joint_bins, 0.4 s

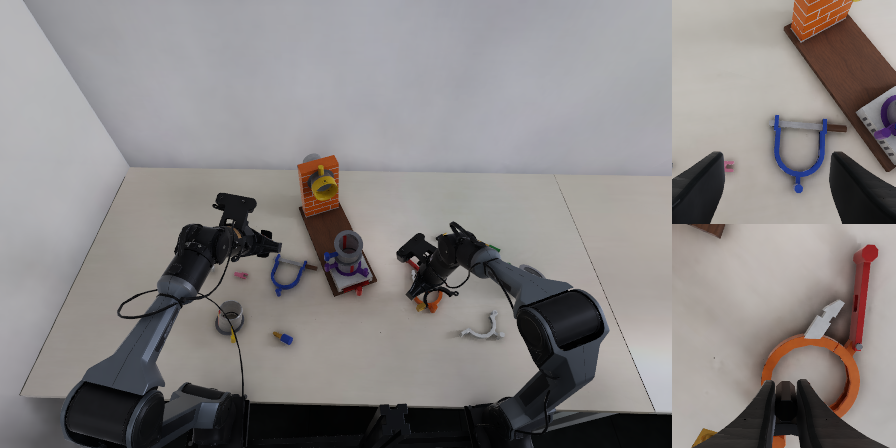R joints 14 99 -58 6 45 -28, 301 -163 67, 10 12 -99, 70 -71 -1, 11. L joints -14 72 -57 -1 46 1, 320 235 231, 56 -11 -82, -18 -98 1, 60. Camera -117 41 929, 57 2 -82, 3 -100 0

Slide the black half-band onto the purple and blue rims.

167 129 126 119 127 165 0 128 128 128 128 128 128 157
